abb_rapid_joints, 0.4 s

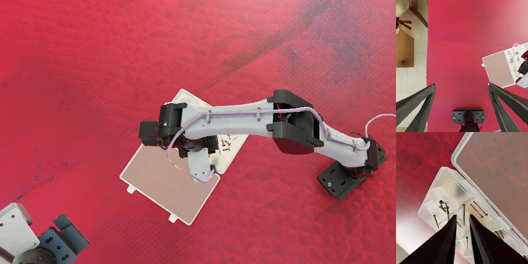R joints 47 141 120 -87 4 -104, 282 -28 40, -17 -28 -94, 45 83 -33, 21. L joints 13 75 90 -79 6 10, 277 353 299, 44 -1 -90, 1 -100 2, 90. Camera 125 126 923, 23 -18 -96, -62 -79 0
T_ROB_R: MoveAbsJ [47.0,141.4,119.6,-86.9,4.3,-103.8], vmax, fine, tool0;
T_ROB_R: g_MoveTo 20.7;
T_ROB_L: MoveAbsJ [12.8,75.5,90.3,-79.2,6.2,10.4], vmax, fine, tool0;
T_ROB_L: g_MoveTo 89.6;

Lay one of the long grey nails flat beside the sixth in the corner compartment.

T_ROB_R: MoveAbsJ [47.1,141.3,118.9,-85.5,4.4,-103.3], vmax, fine, tool0;
T_ROB_R: g_MoveTo 19.6;
